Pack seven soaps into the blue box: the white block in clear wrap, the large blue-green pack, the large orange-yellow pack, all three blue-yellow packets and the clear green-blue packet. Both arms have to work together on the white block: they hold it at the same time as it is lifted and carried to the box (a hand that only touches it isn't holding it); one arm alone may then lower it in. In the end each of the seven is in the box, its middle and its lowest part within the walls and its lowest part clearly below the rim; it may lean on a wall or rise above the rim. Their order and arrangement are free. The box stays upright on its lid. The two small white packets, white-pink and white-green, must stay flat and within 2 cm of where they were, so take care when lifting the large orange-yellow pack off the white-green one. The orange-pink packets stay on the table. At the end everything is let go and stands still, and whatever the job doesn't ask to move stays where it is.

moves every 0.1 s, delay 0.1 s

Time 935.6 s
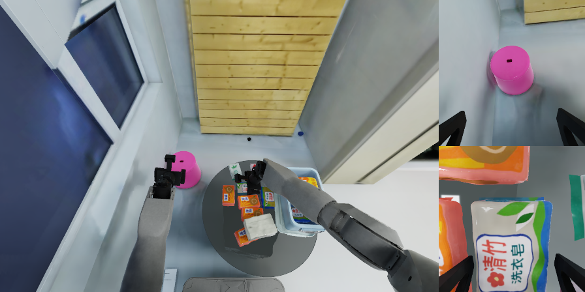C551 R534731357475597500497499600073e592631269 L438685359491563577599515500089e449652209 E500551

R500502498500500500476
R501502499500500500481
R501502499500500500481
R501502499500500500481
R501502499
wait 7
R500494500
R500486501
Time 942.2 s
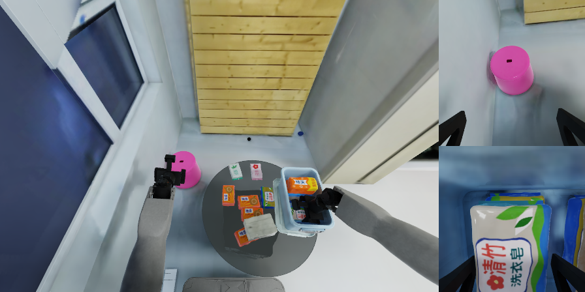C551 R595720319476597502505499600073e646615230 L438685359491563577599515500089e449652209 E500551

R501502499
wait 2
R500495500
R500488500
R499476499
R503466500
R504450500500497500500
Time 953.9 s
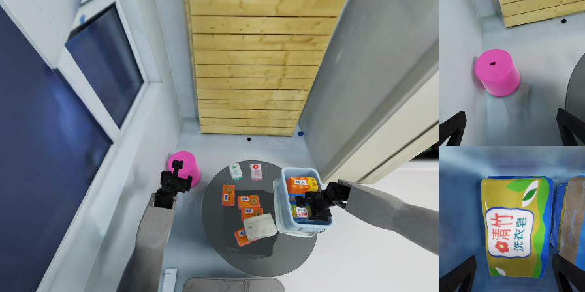C551 R597704318485599502504499600075e657595238 L451685351507561579597515480089e442650200 E500551

R470454490504494505500 L548506451501525502500
R465454487504494505500 L549505452501526502500
R455467483505492507514 L549505453502526501500
R447479481506490509514 L548504454502526501500
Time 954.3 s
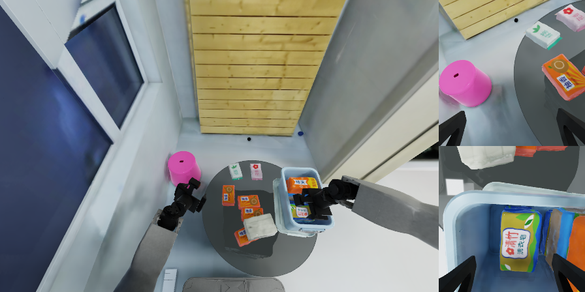C551 R584687314478597506496493600078e661590236 L472687332533560573584517448089e429646188 E500551

R443497480506490510509 L549504453502526501500
R440510477505489511500 L550505453502526501500
R444528477503490510500e483535498 L549504455502525500500
R452538480502493508500e479539498 L549504455502525500500
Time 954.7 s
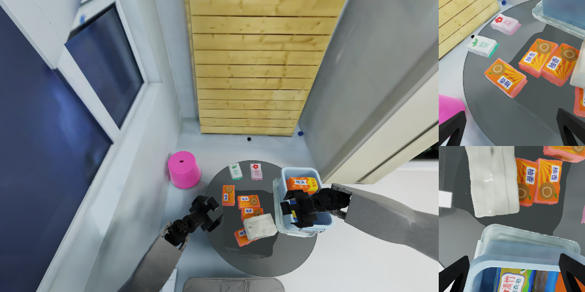C551 R564685308465593511484482597089e659594236 L493689314557558558560518422089e418641185 E500551

R464541483501495506500 L549503458502525500500
R473538486500496504500 L548501462502525500500
R484527493500497503500 L544506478502518499500
R491520499 L541512490502512499500
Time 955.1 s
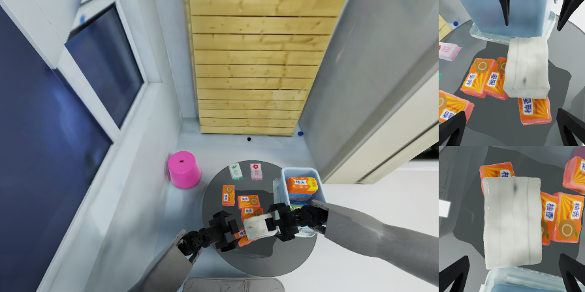C551 R550699301457590509478480595089e652605235 L514691296574557535530519406089e414640188 E500551

R495514501 L538520504501506500500
R498513500 L539521511
R498507500 L528518514
R499503500 L518515511
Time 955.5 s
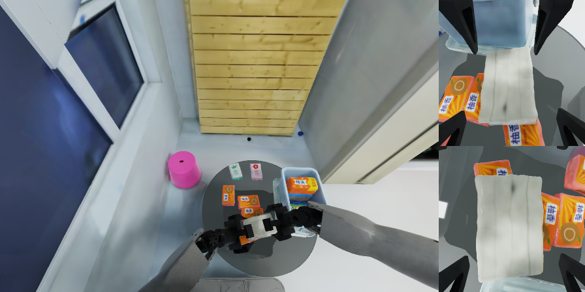C551 R549704303456589511478478595089e650608236 L528699296577557529522519404089e422644195 E500551

R499502499 L507512506
R500502499 L502513503
L501507501
L501503501
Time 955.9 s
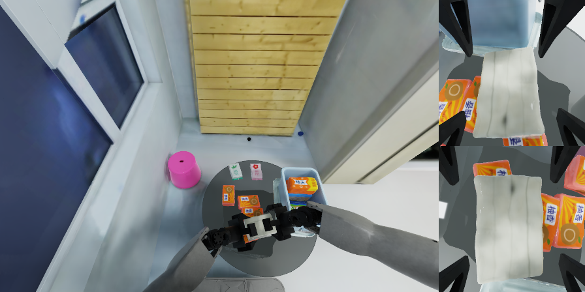C551 R549704303456589511478478595089e650608236 L531703297577557529522520404089e426646197 E500551

L502500501
L502499502
L502499502
hold
hold
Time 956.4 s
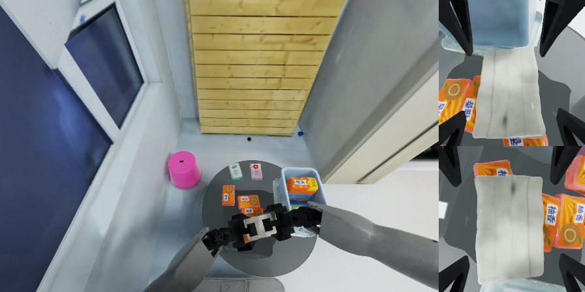C551 R549704303456589511478478595089e650608236 L531704298577557529522520404089e426646197 E500551

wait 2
R500506499 L501506500
R500511498 L502511500
R500515497 L501514501500499500500
R499516498500499500500 L501514502
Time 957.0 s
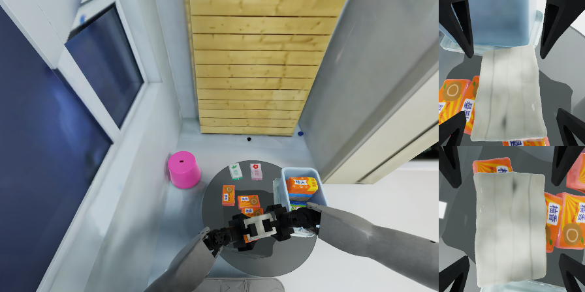C551 R549706303456589511478478595089e649609236 L532706298577556530522520405089e427647198 E500551

R498513503 L499512505
R498509507 L498510508
R498508508 L498509508
R498509507 L499509507
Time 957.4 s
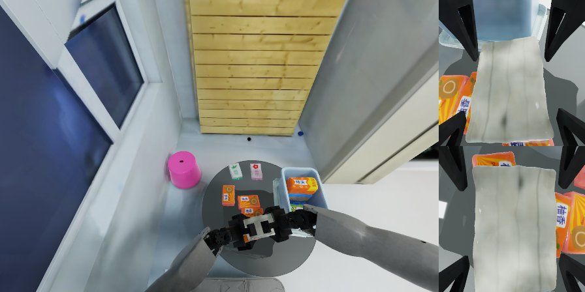C551 R549711303456589510478478595089e647612236 L532710299577556530522520405089e429647199 E500551

R499509504498500500500 L499509503497499500500
R499508502496500499500 L499508501495499500500
R500506500490500498500 L500507500490500498500
R500504500485500497500 L500506499484500497500
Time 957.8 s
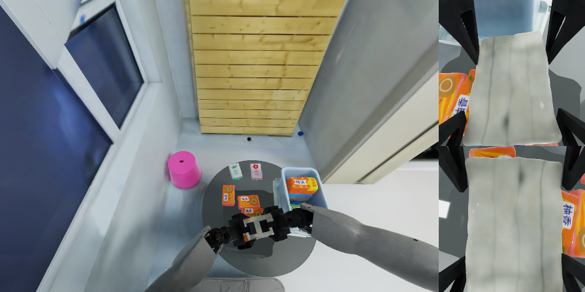C551 R549715304457590506477482596089e645614238 L532712300578557528522517404089e430648201 E500551

R500503501487500497500 L499505500487500497500
R499502503492501498500 L499503502492499498500
R499501503496501499473 L499503500496499499473
R501501501498500499473 L499503499498500500473
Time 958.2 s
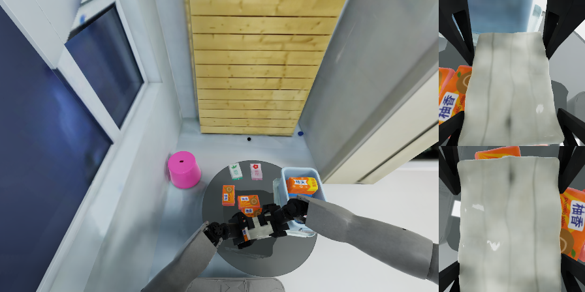C551 R549716304459591493477497597085e641615243 L532713300580557519522502403085e432649203 E500551

R500500502500500500481 L499502499499500500481
R500501500500500500481 L498502499499500500481
R500501500500501500481 L499502499499500500481
L499502499
L499502499
L499502499
L499502499
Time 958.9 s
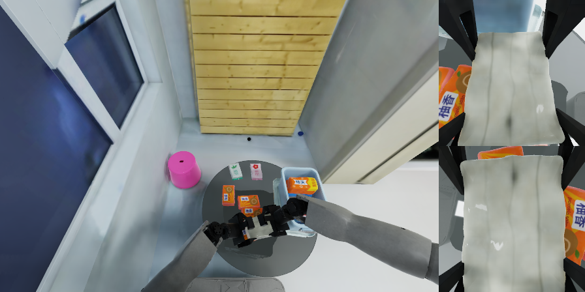C551 R549716304460591491477499597081e641615243 L532714300580557519522501403081e432649203 E500551

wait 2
R498497500 L496497500
R495493499 L494493499
R490484497 L489484497
R485476496 L486475498
R487464497 L488461500
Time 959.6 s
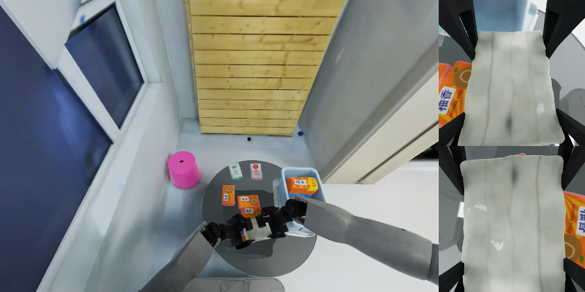C551 R546713301460591490478501598081e642615243 L530711297580558517522499402081e429648202 E500551

R491455501 L492453502
R495445502 L495444503
R496441501 L496439503
R499442502 L500441504
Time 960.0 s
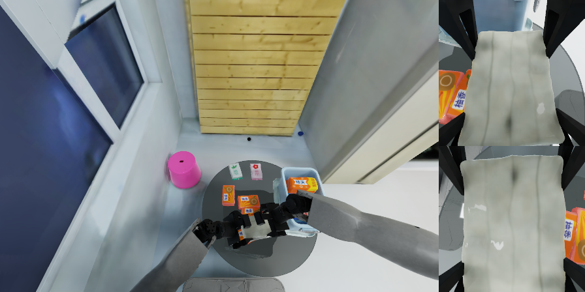C551 R542696300460591490478501598081e646610243 L526694296579559517522499402081e423646199 E500551

R503446504 L503445505
R517460507501501501490 L517458510501501500490
R528470511501503502490 L528467515501504501490
R544484515501505502490e521478480 L542480524501506501490
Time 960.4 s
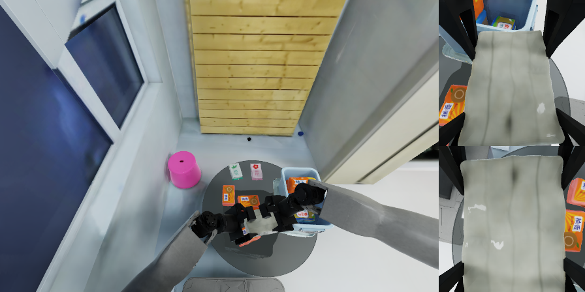C551 R545679301459591490479501598081e652602242 L529677297579559516520499402081e422645202 E500551

R554492517501507502490e522476476 L551487528502506501490
R559499516501507502490 L556494527501507502490
R560502514500507502490 L557495526501506503490
R558499517501507502490 L557493528502506503490
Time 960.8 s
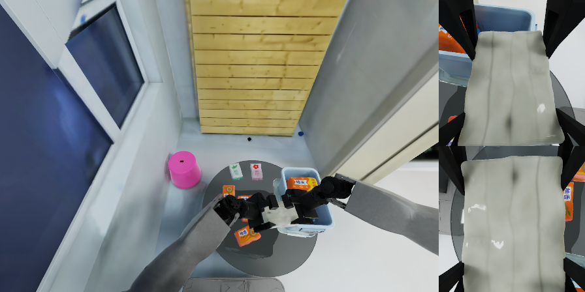C551 R565677306455589494489501599081e659593235 L548674305579561507511498401081e434649219 E500551

R558497520501507502490 L558491529502507502490
R556498518501506502490 L556491527502507502490
R554498517501506502490 L555492525502506502490
R546498514501505502490 L546493521502505502490
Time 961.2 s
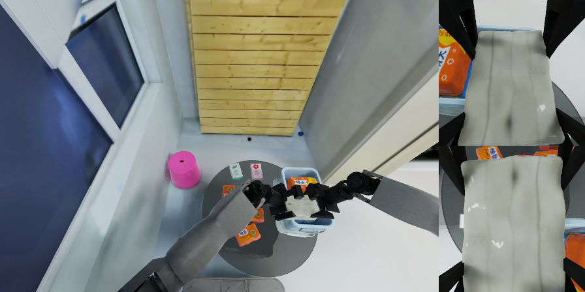C551 R586677313452587499499501600081e664585230 L569674313577564500501499400081e450649237 E500551

R538498512501504501490 L539492518502504501490
R525497508 L526493514501503500490
R516498506501501500490 L517494511
R508498503 L509494507
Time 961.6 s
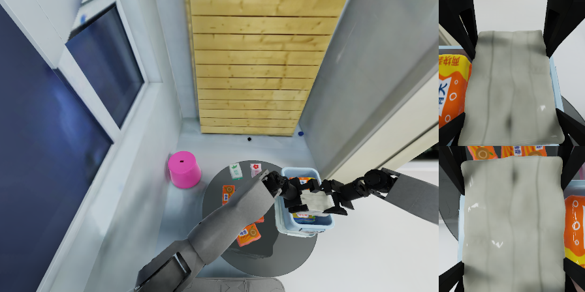C551 R598677317450587502505501600081e666581228 L582673318575566495495499400081e462646247 E500551

R503498502 L504495505
R501498501 L502495504
R500498501 L502495504
R500498501 L502495504
R500498501 L502495504
R500498501 L502495503
L501496502
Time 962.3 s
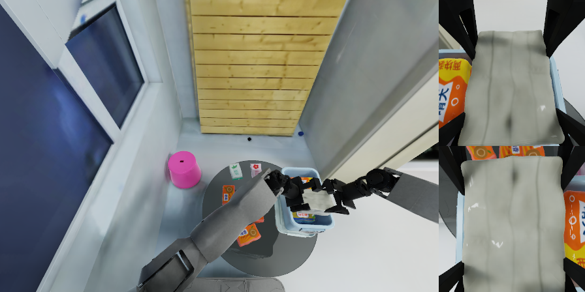C551 R600676318450587502505500600081e666580228 L583673319575566495494499400081e463645248 E500551

L500497502
L500498501
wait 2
R499501499
R499501499
R500507499 L500505501
R500512499 L500511501
R500524500 L500524500
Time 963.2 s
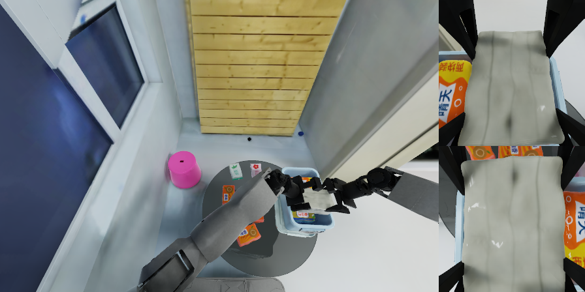C551 R600676319450587503505499600081e666580228 L584672320575566496495500400081e463645248 E500551

R500533500 L499535499
R499534499 L499537496
R500531498 L499534495
R500523500 L500526496
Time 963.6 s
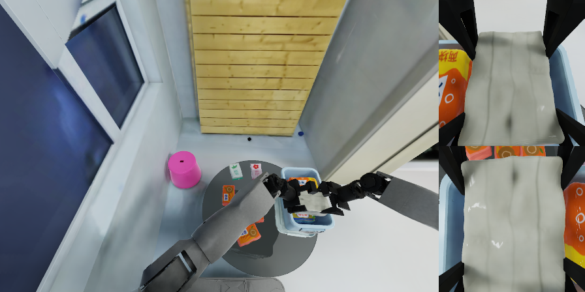C551 R600686319450586504505499600081e664586230 L584682320576565496495500400081e465646247 E500551

R500520500 L501522497
R500517499 L501519497
R501515500 L500518495
R501510499499501500514 L500513495500501501514
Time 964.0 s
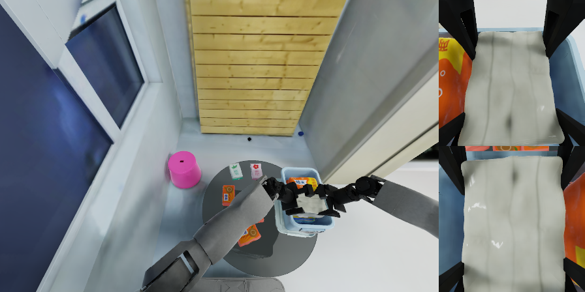C551 R600692320450586504504498600081e662590230 L584689321576565496495500400081e466646246 E500551

R501505500500501500509 L500508496500501501509e497500502
R500503500500501500508 L500506496500501501508
R501503499 L498508497
R502503499 L497512494501501503500
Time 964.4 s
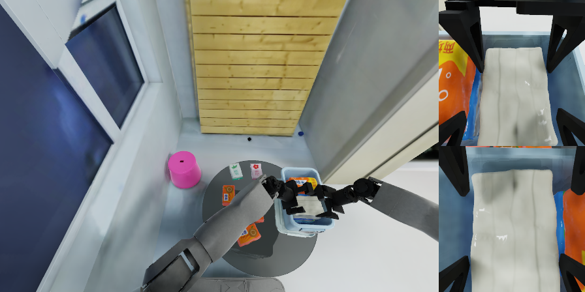C551 R599694319450586504503497600089e662591231 L584687322577564497496499400088e466646247 E500551

R502503499 L497514492
R501503498 L497512493
R501502499 L498508496
L499504500
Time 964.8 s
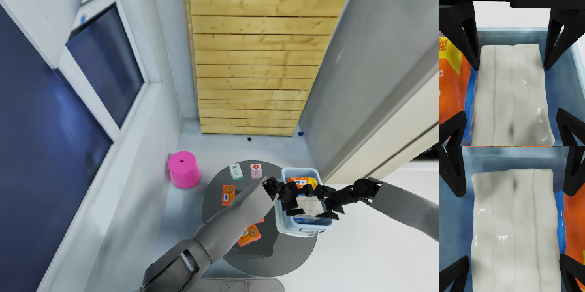C551 R600694319450586504504498600089e662591231 L584689321576565496495499400088e466646247 E500551

hold
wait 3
R501495500 L499495500
R502489500 L497490500
R503482499 L495483500
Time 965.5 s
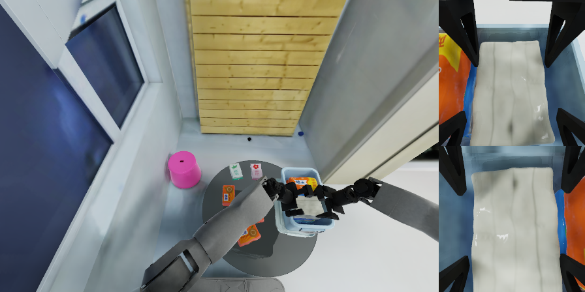C551 R600694319450586504505499600089e662590230 L584689320576565496496500400088e465646247 E500551

R505477499 L493479501
R508472500 L488475501
R511468500 L484473501
R514464501 L480471503
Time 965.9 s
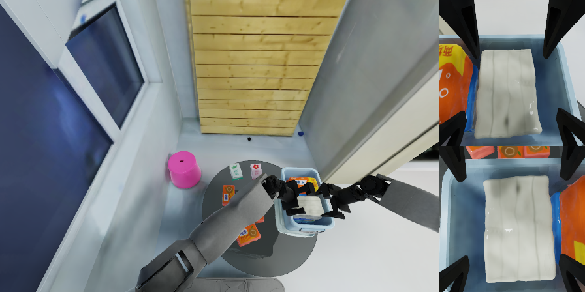C551 R601685318450586503505500600089e665584228 L581681319575566496495500400088e461646247 E500551

R516464500 L477472504
R512474499 L483479503
R508483499 L489486503
R503492500 L495494501
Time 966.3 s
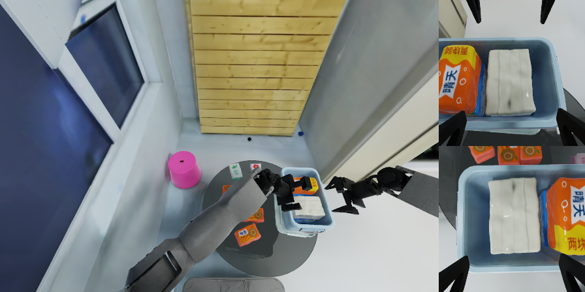C551 R607673318450587504505498600089e668576226 L574672320575566497495501400088e455646248 E500551

R499498499 L498497500
R498500499
R498500499
R498500499
R498500499
hold
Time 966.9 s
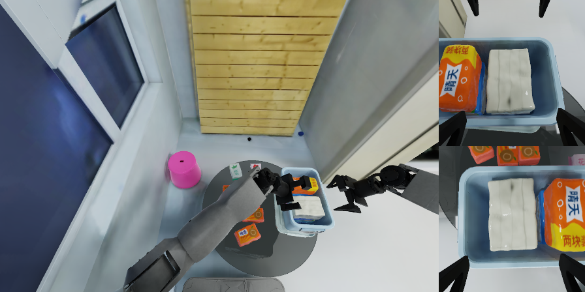C551 R607671319450587504505498600089e668575226 L574671320575566496495500400088e454645248 E500551

hold
hold
hold
hold
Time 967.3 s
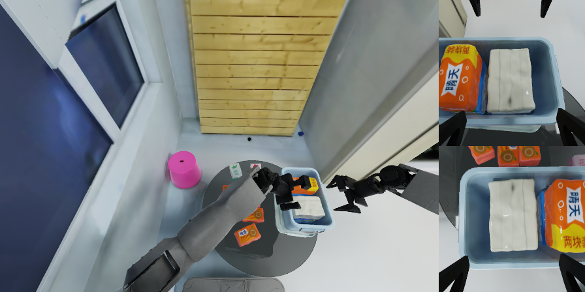C551 R607671318450587504505498600089e668575226 L574671320575566496495500400088e454645248 E500551

hold
hold
hold
hold
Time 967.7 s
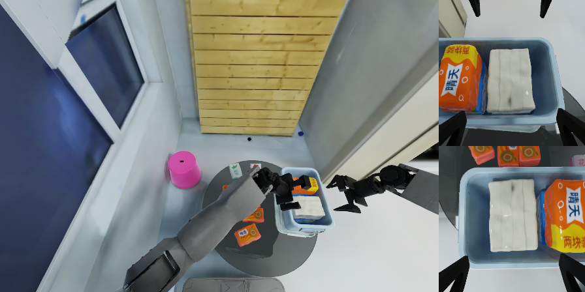C551 R607671318450587504505498600089e668575226 L574671320575566496495500400088e454645248 E500551

hold
hold
hold
hold
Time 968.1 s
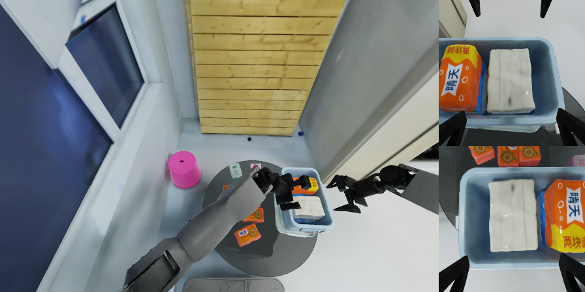C551 R607671318450587504505498600089e668575226 L574671320575566496495500400088e454645248 E500551

hold
hold
hold
hold
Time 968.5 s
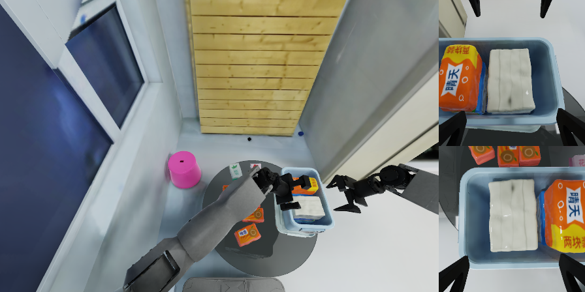C551 R607671318450587504505498600089e668575226 L574671320575566496495500400088e454645248 E500551

done
